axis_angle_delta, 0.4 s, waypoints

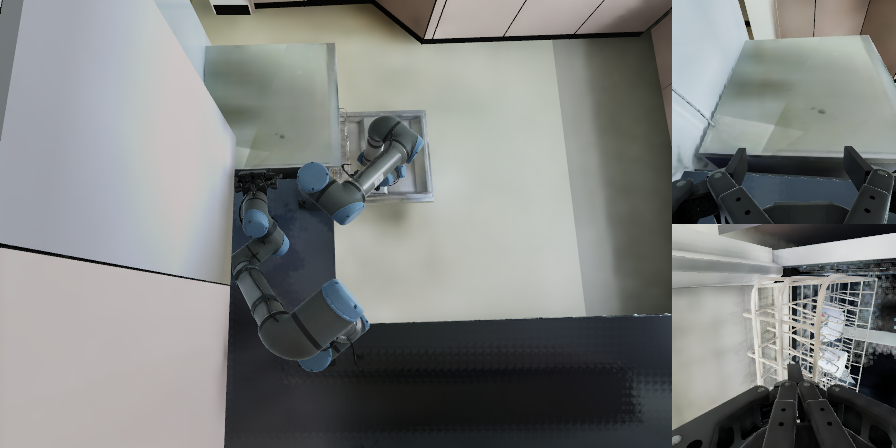R -178 -564 272, 84 -10 -54, 54 1 84, 0. L 200 -323 1075, 13 -77 -62, -99 -10 -9, 87. Camera -76 141 2418, 0 -20 -98, -100 2 0

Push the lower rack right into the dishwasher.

right position: 2.7 0.3 0.0; rotation: -0.08 -0.99 -0.06 2.3
left position: 0.0 0.0 0.0; rotation: -0.49 -0.84 -0.22 0.1; gripper: 8.7
